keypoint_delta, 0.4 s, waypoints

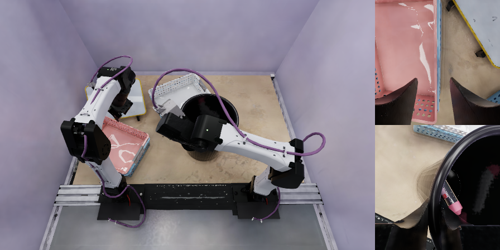R -7 595 306, -21 70 69, 77 -31 56, 15. L -307 681 425, -50 87 3, 41 21 89, 48. Camera 857, 0 87 48, 100 0 0

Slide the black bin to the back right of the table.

R571483557509490514487498498 L499499502499499494502501502
